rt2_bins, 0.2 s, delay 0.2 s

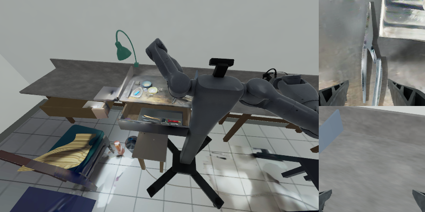R 350 -408 261, 76 30 -57, 35 -93 -2, 82. L 362 204 59, 0 0 -100, -22 -98 0, 41. Camera -533 233 810, 69 9 -72, 13 -99 0

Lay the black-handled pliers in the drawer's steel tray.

0 128 128 128 128 128 128 2 129 128 128 128 128 128 124
